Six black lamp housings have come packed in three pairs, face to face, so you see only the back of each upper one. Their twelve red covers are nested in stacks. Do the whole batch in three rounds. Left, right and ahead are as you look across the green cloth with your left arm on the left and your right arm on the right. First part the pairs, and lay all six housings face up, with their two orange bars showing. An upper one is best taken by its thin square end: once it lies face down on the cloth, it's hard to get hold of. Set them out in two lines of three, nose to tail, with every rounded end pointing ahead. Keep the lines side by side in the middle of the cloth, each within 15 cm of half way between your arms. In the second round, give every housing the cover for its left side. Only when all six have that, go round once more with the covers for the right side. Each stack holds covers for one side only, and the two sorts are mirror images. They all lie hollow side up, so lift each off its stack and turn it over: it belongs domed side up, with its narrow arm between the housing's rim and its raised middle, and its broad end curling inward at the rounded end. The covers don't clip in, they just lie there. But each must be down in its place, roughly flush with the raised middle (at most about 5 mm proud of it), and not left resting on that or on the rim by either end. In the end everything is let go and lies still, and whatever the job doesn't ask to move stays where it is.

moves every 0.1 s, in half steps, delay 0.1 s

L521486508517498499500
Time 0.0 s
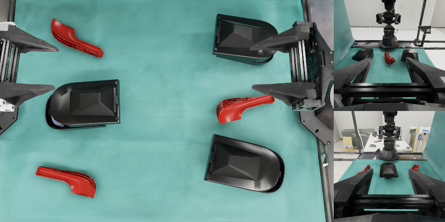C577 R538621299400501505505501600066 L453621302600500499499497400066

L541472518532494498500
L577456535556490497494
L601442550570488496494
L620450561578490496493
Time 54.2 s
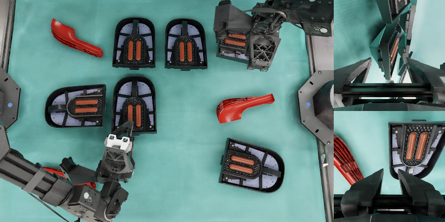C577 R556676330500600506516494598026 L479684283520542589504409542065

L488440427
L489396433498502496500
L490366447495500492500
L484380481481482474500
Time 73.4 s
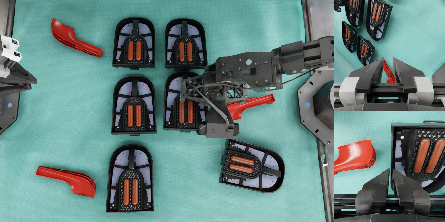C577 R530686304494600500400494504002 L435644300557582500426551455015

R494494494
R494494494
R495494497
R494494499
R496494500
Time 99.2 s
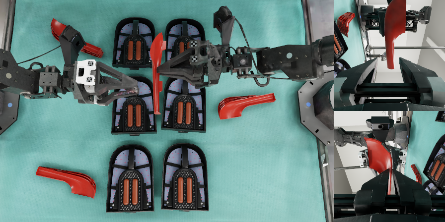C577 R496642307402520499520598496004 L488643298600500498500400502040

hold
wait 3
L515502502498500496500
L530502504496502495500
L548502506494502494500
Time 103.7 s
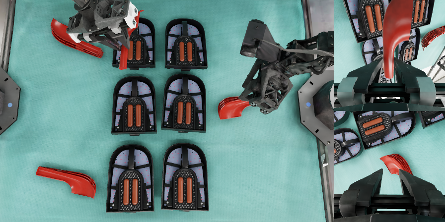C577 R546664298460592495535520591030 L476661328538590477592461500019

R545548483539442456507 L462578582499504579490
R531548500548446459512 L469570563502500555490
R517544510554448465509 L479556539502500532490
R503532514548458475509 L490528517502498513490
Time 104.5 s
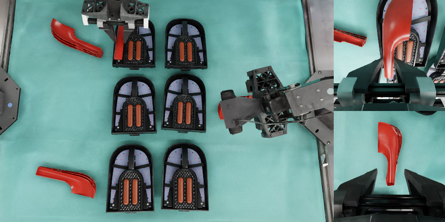C577 R556678297492596527479472594050 L470677341497597475600502496019

R497498505 L496496502
R498500503 L496496502
L499496502
L499496502
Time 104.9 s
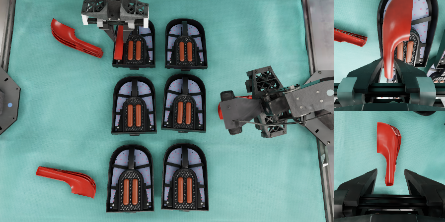C577 R556678298492596528479471593050 L470677341496597475600503497019

hold
hold
hold
hold
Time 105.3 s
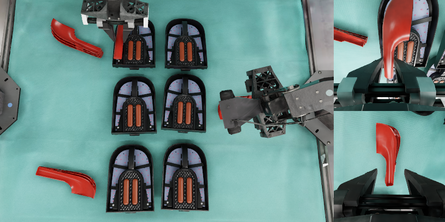C577 R556678298492596528480471594050 L470676341496597475600503497019

R491512506500502500489 L497510501504498505490
R483524513500502500489 L494522499509498508490
R474542519500504500480 L493534496509498508490
R470552526500506500485 L494544491508500510490
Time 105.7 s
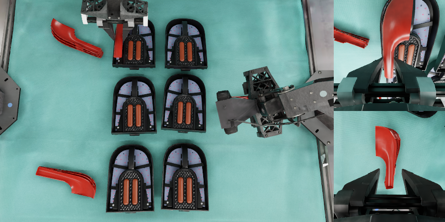C577 R554680299492596528480471594037 L469677342495597478600505500019

R479538520500504500492 L494536487505502508490
R489530514 L493526484501504505490
R497526510 L494520487
R499520509 L494518487
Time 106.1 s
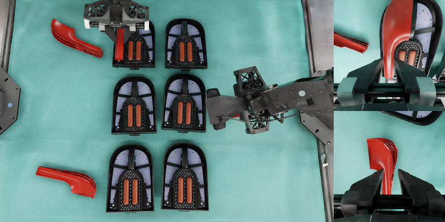C577 R551687301493596529482471594026 L469681342493598481600507501019

R503514507 L492516486
R507508507 L493514481
R509506505 L494512480
R510504503 L495512478
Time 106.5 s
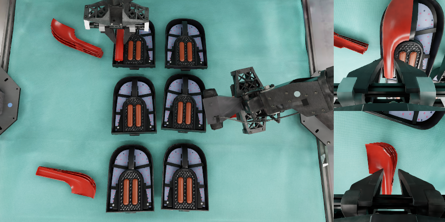C577 R550688302492596528482471594026 L469682342493598481600507501019

R511504505 L495510481
R510504503 L496508484
R511504505 L495508485
R507502504498502499474 L495508485498502503514
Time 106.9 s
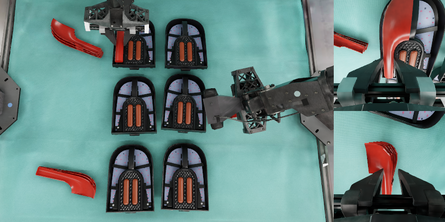C577 R550689302492596528482471594026 L469682341493598481600508501019

R503500502500502500474 L497506489498502503512
R502500501500500500487 L497504493499500502510
R502500501500500500495 L498502496
R502500501500500500495 L498504499
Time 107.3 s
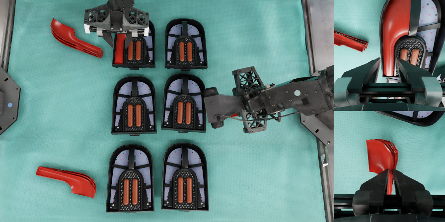C577 R551689302493596528483471594006 L469683340491598481600509500029

R502500501500500500495
R502484501 L500484500500500500509
R502468501 L500468500500500500509
R500456500 L502456501500500500513
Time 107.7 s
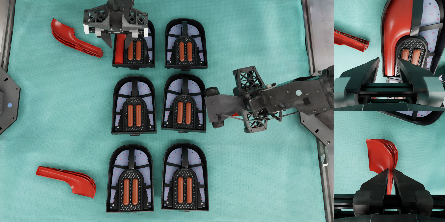C577 R551688302493596528483471594006 L468683339490598480599510500035

R492450498 L507446504500500496509
R484460495 L509454505501500494505
R484476495 L509466505504500493500
R484486495 L510476506504500493500
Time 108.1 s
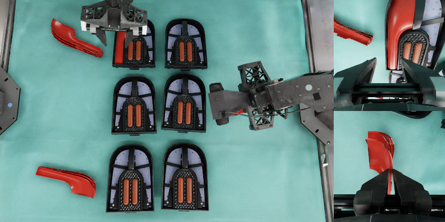C577 R553682303495596529483471594004 L467679339489597479599512500045

R484490495 L510478506503500495500
R484490495 L509480508503500495500
R487492494 L509480505503500495500
R492496498 L509486505
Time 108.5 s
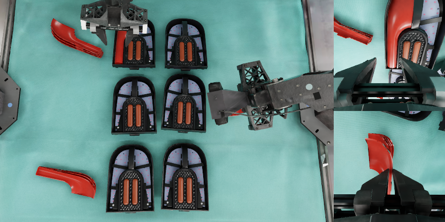C577 R551681302494596528483471594004 L468677339490597480599510500045

R496498500 L505490503
L502496501
hold
hold
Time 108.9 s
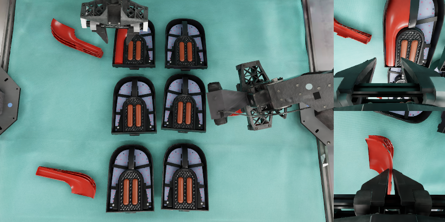C577 R551681302493596528483471594004 L469676339491598480600509500045

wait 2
R499494497491508504497 L511486486501500487500
R499486497481516507497 L519472472502500473500
R490470497468534518497 L534454448507498450500
R480458497458546526497 L546446432509498435500
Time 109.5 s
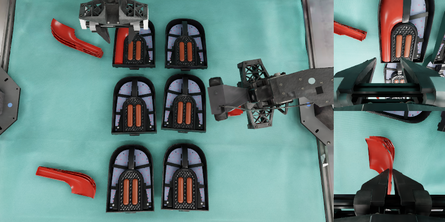C577 R551679302492597522490478597004 L471672337502598482600498501045

R465448504458552535497 L554450435516494428500
R452446510461556542497 L552462445522488429500
R440448522468558544497 L549474462527482430500
R434450532473560544497 L547480470527480430500
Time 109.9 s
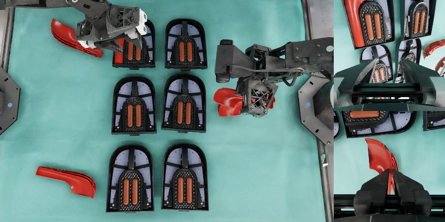C577 R544671303474597504523502597004 L481662327545589495589455504045

R431454544476562546497 L541482471525482428500
R428456552479564546497 L536480468525486428500
R426460556481564547497 L524478468520490437500
R450474535488540530497 L511488467512498453500
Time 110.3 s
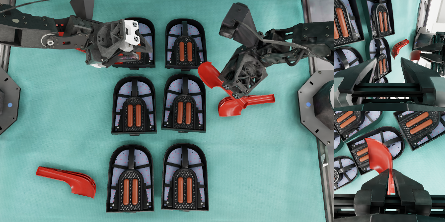C577 R531662310450587506554525580004 L489656322578561513561421504045

R450476535489538533497 L509480451512508449500
R438476537483544539497 L499468425510518438500
R423472542477550549497 L491460399505524430500
R420474528472542553497 L476466397497528440500
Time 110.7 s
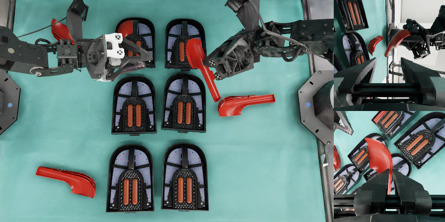C577 R520656317434573515565547559004 L492648313595527513528404500045

R416472515467536557497 L467474405495528450500
R431476502470528550497 L472496438496518472500
R449486480470508538497 L483514471499510490500
R447484461466496540497 L490524489
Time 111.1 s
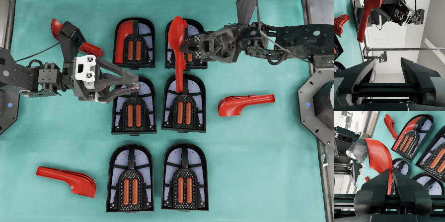C577 R506648322416550521554579529004 L488639298600496498496400502045

R445482436457488544497 L495528497
R447482421449482546497 L496530500501500505500
R465490420453478535497 L497528501
R478498428462478524497 L497528501503500507500
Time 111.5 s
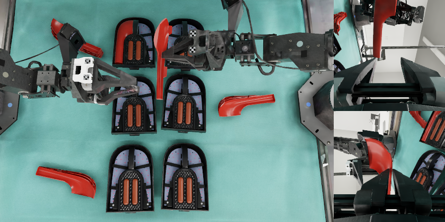C577 R497642314405531507531595508004 L488639298600496498496400502045

R493506454479486511497 L497530501503500507500
R499512474492492502497 L497530501503500507500
R504516486 L497524501
R505518489 L497514501
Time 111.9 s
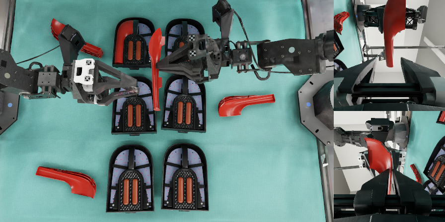C577 R495640309403522497522597497004 L488642298600498498498400502045

R505516489 L499508502
R505516489
R503512490
R501508494
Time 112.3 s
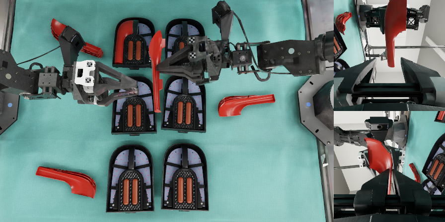C577 R496641308403523496523597497004 L487643298600499498499400501045

R501506498
hold
hold
hold
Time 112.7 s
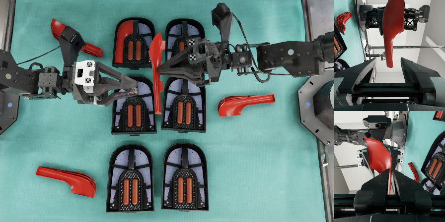C577 R496642307403524496524597497004 L487643298600499497499400501045

hold
L515500502498500496495
L530500504495500492495
L549494509493500489494
L560488513492498486500
L549486511495498490500
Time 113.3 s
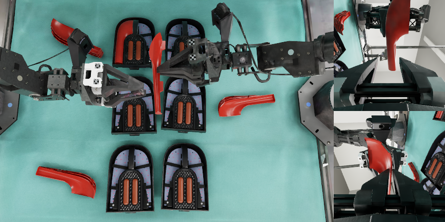C577 R496642307403524496524597497004 L492645298600496497496400503039

L534486509497498493500
L517486506
L510488506
L507488507
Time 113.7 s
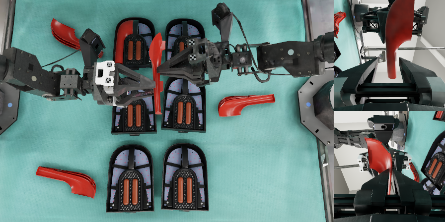C577 R496642307403524496524597497004 L497644298600494497494400504039

L507488507
L506488506497500498462
L504490505498500499462
L502494504500500500475
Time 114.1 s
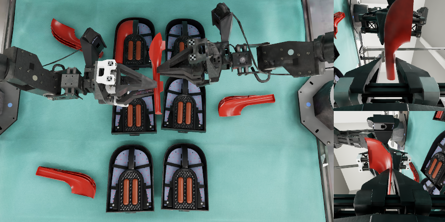C577 R496642307403524496524597497004 L497644298600493497493400505022

R498494499 L502494504500498500482
R498494499 L501492503499498497482
R500496500 L501494503501500498482
R500496500499500502514 L501494503
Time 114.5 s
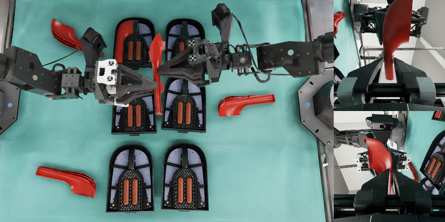C577 R496642307403524496524597497004 L498644298600493497493400505019

R500496500499500502507 L501494503
R500496500 L501494503
hold
L498500496
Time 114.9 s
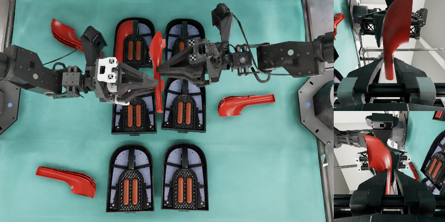C577 R496642307403524496524597497011 L498643299600493498493400505019

L498500496
L498500496
R524496507505502499506 L500498496
R548492513509504496506
R570504547532514482508 L503510511501494514490
R577516577553522467505 L505518526502488527490
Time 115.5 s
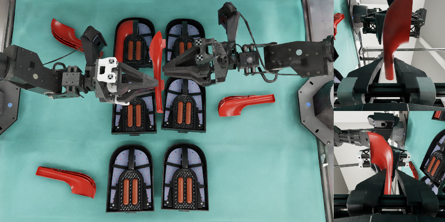C577 R500641307403525497525597501017 L498643299600494498494400504019

R580532584560520452500 L496532537502484550490
R582542573556514443500 L486542546499482567490
R589550542548498436500 L468546534492488579490
R587550523537490439500 L454548514485496582490
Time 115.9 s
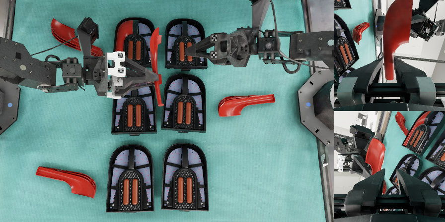C577 R513645319414547518550580531020 L496649305597525506525403504019

R566538507524486454500 L466530503488500554490
R565538481514472454500 L458526481485510552490
R574540463512460449500 L445526464480516560490
R578538442511448448500 L435528446470522573490
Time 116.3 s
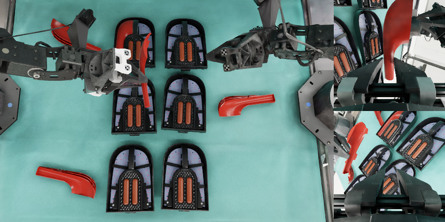C577 R526653318429568518565554554020 L488655304580559501559420508019

R575536431511442451500 L432526442470524576490
R571536429510436452507 L444538454475522579490
R566536426511432455507 L456554464479520581490
R565540436515432456509 L467574485485512587490
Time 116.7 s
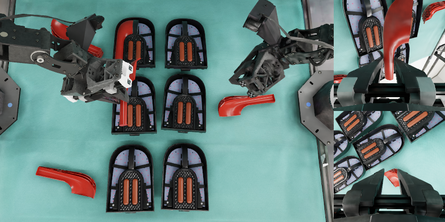C577 R540660306449586502553529580025 L476659294546587480589454506019

R562544444518434455506 L472584497491508588490
R556552462529436452510 L480582506494502567490
R550558479536440452507 L484578507497500543490
R535558496547442458512 L491550506498498522490
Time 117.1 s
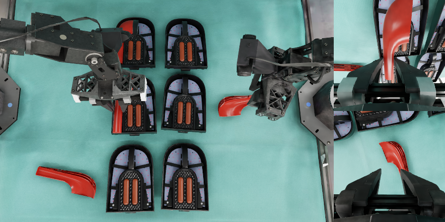C577 R553670297478597501518503598038 L471673293502596474600498501019

R524554507553444462509 L496528502500496512490
R510540511547456473509 L499512502500496507490
R503528511540464480500 L497508501499496506490
R499514509523482489500 L497506501499496506490
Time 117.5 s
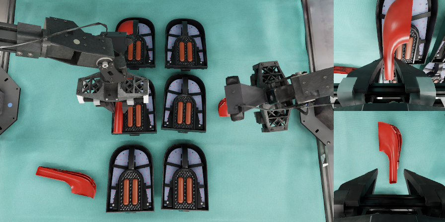C577 R557677298491597521489478597049 L471676294499597474600501501019

R499506506510492495500 L497506501499496506490
R498502503 L497504501
R501504503
R501504503
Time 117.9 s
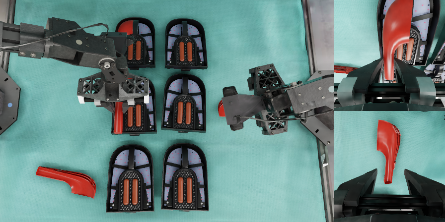C577 R557678299491596527482472594050 L471676294497597474600503502019

R501504503
hold
hold
hold
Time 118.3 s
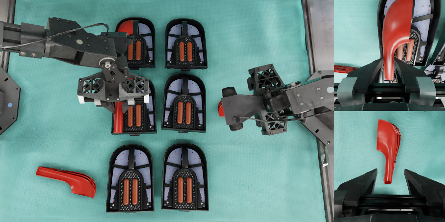C577 R557679299492596527481472594050 L471676294497596474600504502019

hold
hold
R490514505500506500489 L496510507506502506490
R479528511500508500489 L492522514512502512490
R470546519502510501480 L492532514513504513490
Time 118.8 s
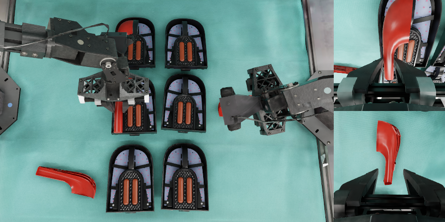C577 R557680300493596528483471594043 L471677295495597475600506503019

R465554523502512501485 L494536510512504512490
R473540517500508500492 L496526502507504507490
R487530511 L498516496505504503490
R495528509 L500508496
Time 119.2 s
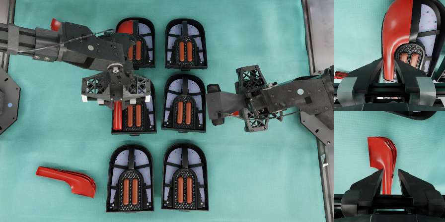C577 R552688303495596529488471595026 L470682297489597481599512503019

R499520506 L500504493
R501512505 L498504492
R507506504 L498502487
R508504502 L498502485
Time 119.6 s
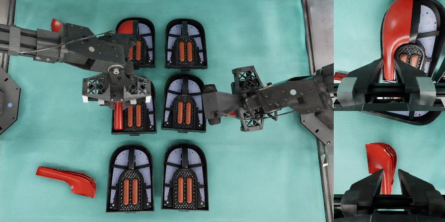C577 R550690303494596529488471595026 L470683297489598481599512503019

R508504502 L498502485
R508504502 L497502486
R508504502 L497502489
R506502501 L498502492
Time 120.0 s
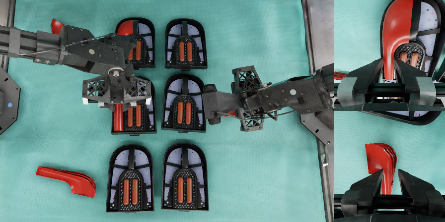C577 R550691303494596529488471595026 L470683296489598481599512503019

R504500500500500500474 L498502492499504502514
R504502500500500500474 L497502493499504502512
R502500501500500500487 L498500496500502500510
R500500500500500500490
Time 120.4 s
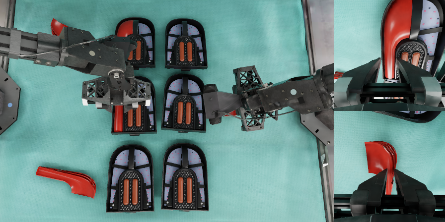C577 R551691303495596529488471595011 L469683296488598481599512503028

R502500501500500500490
R502500501500500500491
R502484501 L499484497500502500510
R503468499 L499468497500502500510
R498454499 L502456497499502497514
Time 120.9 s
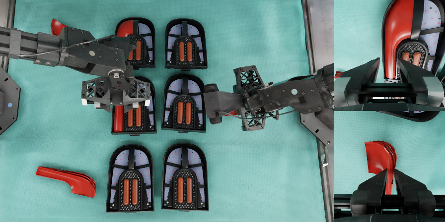C577 R552690304495596529488471595011 L469683296487597481599514502034

R492448498 L505446499500500496509
R486462496 L504458500500498496505
R486476496 L503472502
R486486496 L503482502
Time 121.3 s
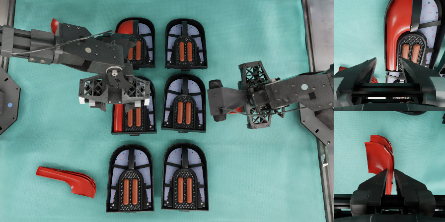C577 R553685304497596529488471595010 L469678295487597481599514502045

R483488497 L505484503
R483490497 L505484503
R483490497 L503490502
R488492497 L502494501
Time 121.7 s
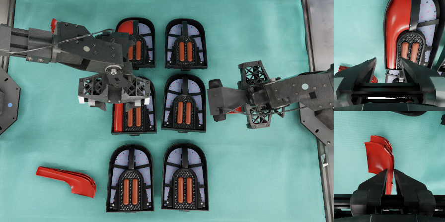C577 R553684304496596529488471595010 L469676295488598481599513502045

R494494499
R497496498
hold
hold
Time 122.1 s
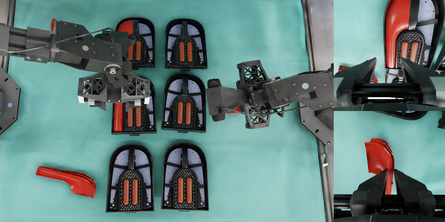C577 R551683304495596529488471595010 L469676295489598481599512502045

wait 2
R500510500
R500520500
R502532501
R506544501
R512544503
